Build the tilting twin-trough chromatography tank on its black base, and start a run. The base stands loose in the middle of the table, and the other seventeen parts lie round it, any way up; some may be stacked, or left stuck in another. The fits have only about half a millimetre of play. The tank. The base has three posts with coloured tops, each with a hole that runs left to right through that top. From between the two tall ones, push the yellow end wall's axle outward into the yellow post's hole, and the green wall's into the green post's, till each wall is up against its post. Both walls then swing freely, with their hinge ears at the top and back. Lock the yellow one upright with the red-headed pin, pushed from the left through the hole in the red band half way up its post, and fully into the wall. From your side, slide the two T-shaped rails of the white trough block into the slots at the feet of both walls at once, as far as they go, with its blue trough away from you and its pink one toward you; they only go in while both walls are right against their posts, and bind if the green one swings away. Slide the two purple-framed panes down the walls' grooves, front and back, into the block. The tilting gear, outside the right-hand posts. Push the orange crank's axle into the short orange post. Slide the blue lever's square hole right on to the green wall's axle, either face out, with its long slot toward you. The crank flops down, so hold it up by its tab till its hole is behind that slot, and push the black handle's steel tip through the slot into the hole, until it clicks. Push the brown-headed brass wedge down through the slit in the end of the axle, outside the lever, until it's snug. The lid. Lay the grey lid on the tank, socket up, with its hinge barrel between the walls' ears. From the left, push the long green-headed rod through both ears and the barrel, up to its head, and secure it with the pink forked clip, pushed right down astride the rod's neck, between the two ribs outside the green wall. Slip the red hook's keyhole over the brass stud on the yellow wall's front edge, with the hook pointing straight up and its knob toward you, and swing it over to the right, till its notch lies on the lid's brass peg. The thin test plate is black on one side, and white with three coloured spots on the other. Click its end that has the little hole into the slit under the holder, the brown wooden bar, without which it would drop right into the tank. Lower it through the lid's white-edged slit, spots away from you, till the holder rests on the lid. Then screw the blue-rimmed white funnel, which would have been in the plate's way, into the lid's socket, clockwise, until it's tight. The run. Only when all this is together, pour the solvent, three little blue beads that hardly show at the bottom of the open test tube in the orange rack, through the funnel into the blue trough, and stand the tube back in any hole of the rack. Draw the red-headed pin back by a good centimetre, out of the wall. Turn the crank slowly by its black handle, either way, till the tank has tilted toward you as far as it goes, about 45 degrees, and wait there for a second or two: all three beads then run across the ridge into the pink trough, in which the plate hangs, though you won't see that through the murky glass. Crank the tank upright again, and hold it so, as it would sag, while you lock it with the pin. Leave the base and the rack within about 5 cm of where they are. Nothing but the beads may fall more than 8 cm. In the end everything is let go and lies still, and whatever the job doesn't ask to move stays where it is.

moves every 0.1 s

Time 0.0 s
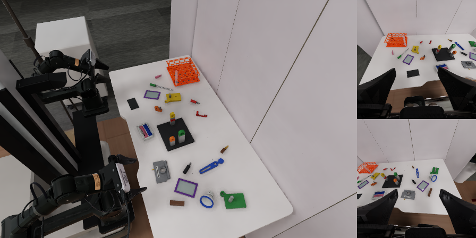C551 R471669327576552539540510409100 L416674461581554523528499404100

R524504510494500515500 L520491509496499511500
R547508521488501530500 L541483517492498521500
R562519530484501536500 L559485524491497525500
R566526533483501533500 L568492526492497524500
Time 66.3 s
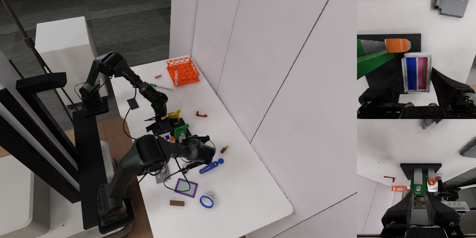C551 R511714387469563571408500460026 L483731408506599490407502463060

L505494500
L502497501
L501497501
L500498500
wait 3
R498504506498501502500
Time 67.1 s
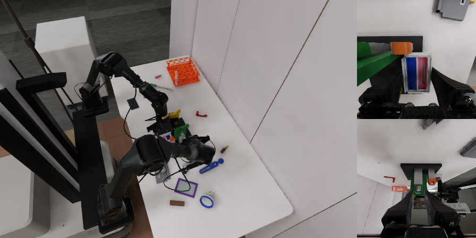C551 R511714388469564571408500460026 L484731408507599490408503462060

R496507510498501503500
R495508512497501504500
R495507511498500504500
R497506509498501503500
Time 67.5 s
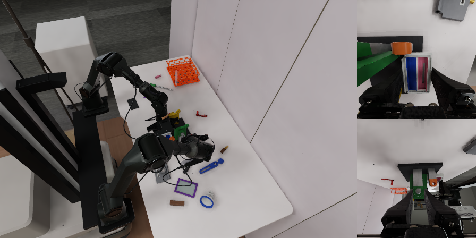C551 R509716391467564569408495461026 L484730408508599490408503462060

R497506507
R497506506
R497505506
R497505506
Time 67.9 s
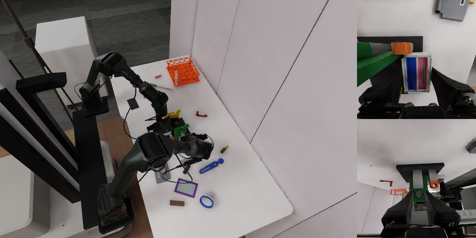C551 R508718393467565568408494461026 L484730408508599490408503462060

R498503505
R498501503
R499500502
hold
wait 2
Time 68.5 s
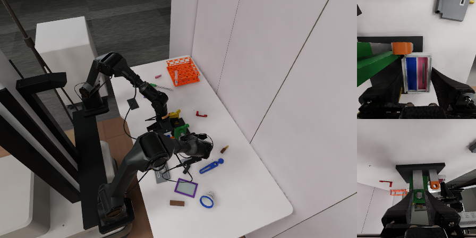C551 R508719394467565568408494461026 L484730408508599490408503462060

R499500501501500501474
R499500500501500501474
R499500500500500501487
R499500500500500501490
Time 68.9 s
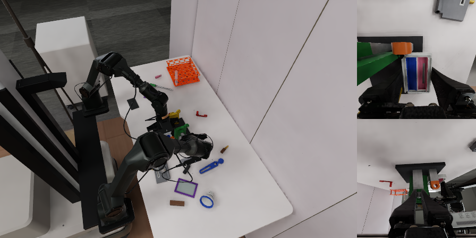C551 R508719394467565569408494462011 L484730408508599490408503462060

R499500500500500501490
R499500500500500501490
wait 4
R501500498501500499490
R502500497502500497490
R503500496503500496490
R503500495503500495490
R503500495502500495490
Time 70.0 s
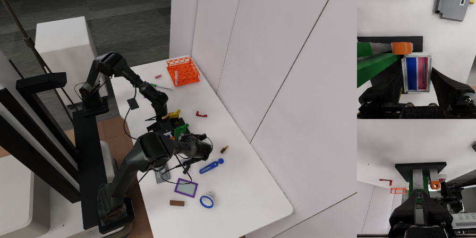C551 R508719394468563571408496461011 L484730408508599490408503462060

R503500495501500496490
R502500495500500497490
R502500496
R502500496
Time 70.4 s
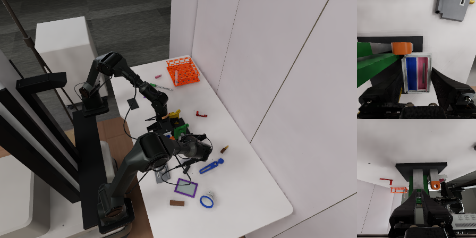C551 R508719394468562571408497461011 L484730408508599490408503462060

R502500495
R502500496
R502500497
R501500498
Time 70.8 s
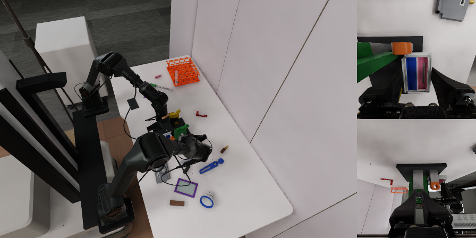C551 R508719393469563571408498462011 L484730408508599490408503462060

hold
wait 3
L503499501499501500490
L505498502
L507498503
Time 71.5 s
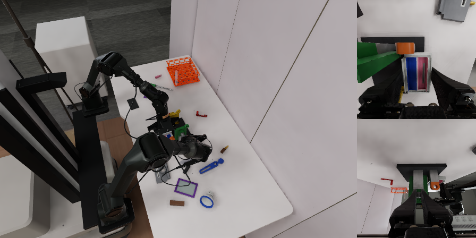C551 R508719393469563571408499462011 L486730408509599490408504462060

L504499502
L501502500
L500504500
L500504500
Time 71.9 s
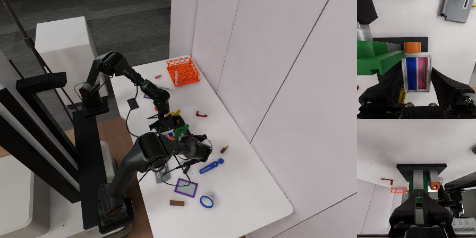C551 R508719393469563571408499461011 L487728409510599489408505462060

L501505501
L502506501
L501506501
L500506501
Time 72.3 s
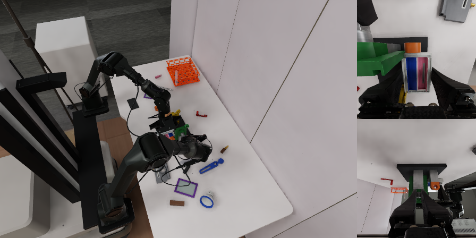C551 R508719393469563571408499461011 L488728409508599489407504463060

L500506501
L500506501
L500507501
L500507501
L500505500
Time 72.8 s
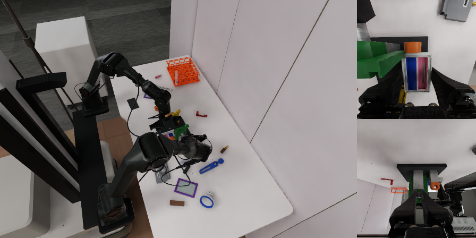C551 R508719393469563571408499461011 L487729409507599489407503463060

L500503500
hold
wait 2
L503501501
L505501502
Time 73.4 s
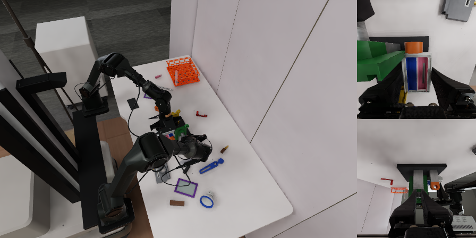C551 R508719393470563571408499461011 L488730410507599489407503462060

L507500503
L508499503
L507500503501501500490
L506500502
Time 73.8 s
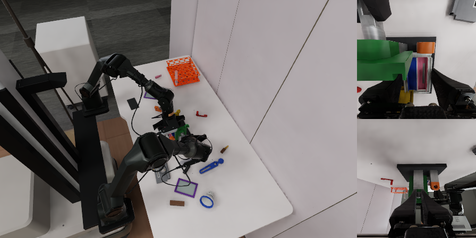C551 R508719393470563571408499461011 L492730411509599489408504462060

L504500502
hold
hold
hold
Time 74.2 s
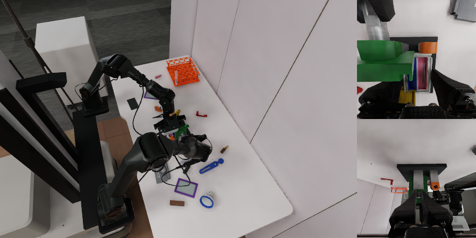C551 R508719393470563571408499461011 L493730411508599489408504462060

hold
hold
L499500500500500500514
L499500500500500499506
L499500500500500499505
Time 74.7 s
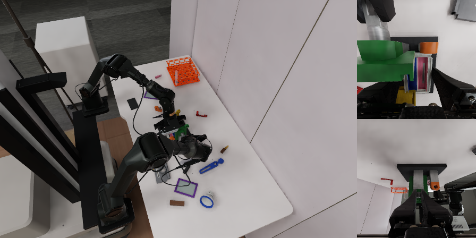C551 R508719393470563571408499461011 L493730411508599489407504462068

L498500500
hold
hold
hold
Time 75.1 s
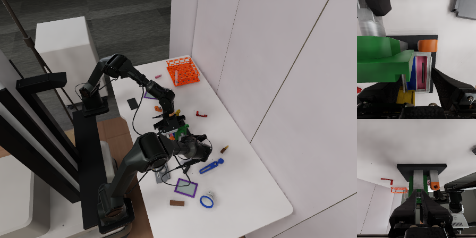C551 R508719393470563571408499461011 L492730412508599490407503462067

L503498500
L506498501
L507498502
L509498503
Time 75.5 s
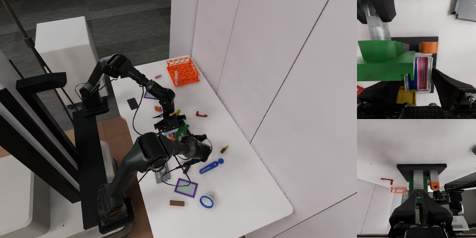C551 R508719393470563571408499461011 L493730411509599489407504463067

L509500504
L508502505
L508503506
L508503506
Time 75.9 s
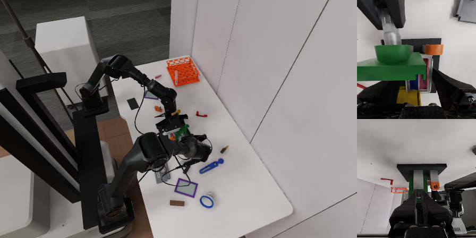C551 R508719393470563571408499461011 L495729411510599489407505463067

L508503506
L510503508
L513503509
L514502509
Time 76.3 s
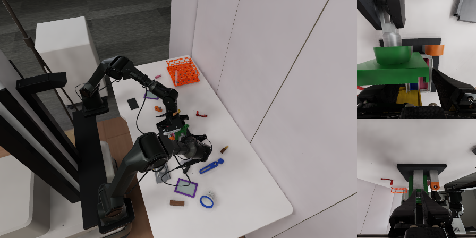C551 R508719393470563571408499461011 L495729412506599489407502464067

L517502510
L519501511
L520501511500498497500
L522501511500498497500
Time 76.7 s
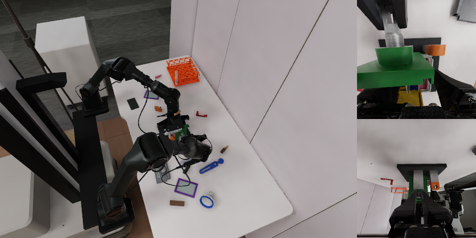C551 R508719393470563571408499461011 L496729412503599489407499464067

L524501512500498496500
L500500500500500500500
L500500500500500500500
L502500501
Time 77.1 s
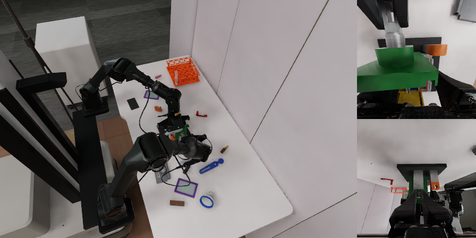C551 R508719393470563571408499461011 L496729412502599489407498465067

L503500503
L503500503
L503500503
L503500502
L502500502
L502500501
hold
